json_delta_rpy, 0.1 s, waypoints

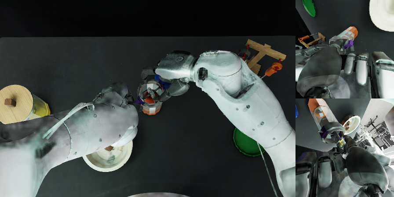R 458 -5 202, -25 44 -86, -87 -50 -1, 48, tips -58 -62 201, -54 -120 200, -26 -72 102, -8 -80 92, 10 -87 83. L 425 50 159, -12 -37 -92, 71 62 -34, 16, tips -41 85 190, -42 110 191, -23 77 100, -6 82 91, 13 89 80. Camera 243 18 951, 24 -1 -97, -3 -100 0

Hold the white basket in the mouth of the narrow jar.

{"right": {"position": {"x": 1.0, "y": 0.8, "z": 14.9}, "rotation": {"roll": -0.2, "pitch": -0.2, "yaw": 0.4}, "grip": 0.53, "thumb": {"thumb_x": 0.2, "thumb_y": -0.4, "thumb_z": 0.0}, "index": {"index_x": 0.2, "index_y": 0.4, "index_z": -0.1}, "ring": {"ring_x": -0.1, "ring_y": -0.1, "ring_z": -0.1}}, "left": {"position": {"x": 0.1, "y": -0.1, "z": 0.2}, "rotation": {"roll": -0.2, "pitch": -0.2, "yaw": -0.9}, "grip": 0.39, "thumb": {"thumb_x": -5.1, "thumb_y": -10.4, "thumb_z": 4.3}, "index": {"index_x": -2.6, "index_y": 7.6, "index_z": 2.6}, "middle": {"middle_x": 0.0, "middle_y": 0.1, "middle_z": -0.1}, "ring": {"ring_x": -0.1, "ring_y": 0.1, "ring_z": -0.1}}}
